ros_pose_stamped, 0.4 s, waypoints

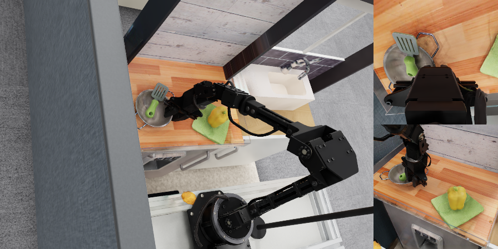R 269 81 30, 7 19 -98, -32 -93 -20, 20. Camera -2 500 700, 29 -54 -79, -19 -84 51
pose: {position: {x: 0.2689, y: 0.0807, z: 0.0304}, orientation: {x: -0.981, y: 0.163, z: -0.018, w: 0.101}}
gripper: {position: 0.0197}

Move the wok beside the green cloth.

pose: {position: {x: 0.2692, y: 0.0826, z: 0.0314}, orientation: {x: -0.982, y: 0.156, z: -0.017, w: 0.102}}
gripper: {position: 0.0000}
